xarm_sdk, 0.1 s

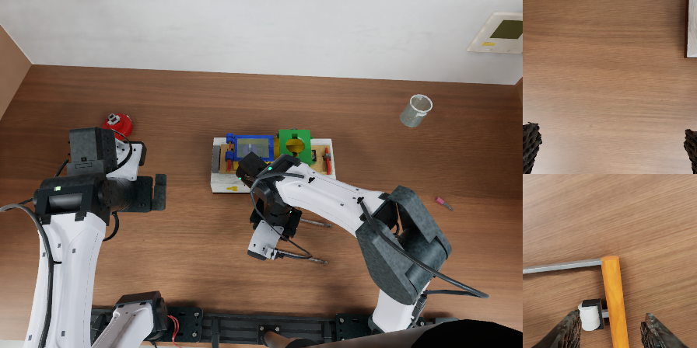R 205 -6 59, -15 1 -99, 33 94 -4, 36. L 237 277 204, 42 1 -91, 3 -100 0, 89. Camera -32 33 836, 45 0 -89, 3 -100 2
right.set_servo_cartesian([204.7, -5.8, 59.5, -177.8, -8.6, 160.6])
right.set_gripper_position(342)
left.set_servo_cartesian([236.6, 277.3, 204.4, 180.0, -24.8, 1.5])
left.set_gripper_position(847)

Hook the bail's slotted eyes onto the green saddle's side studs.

right.set_servo_cartesian([203.8, -4.7, 57.3, -177.6, -8.8, 161.0])
right.set_gripper_position(339)
left.set_servo_cartesian([236.6, 277.3, 204.4, 179.9, -24.9, 1.4])
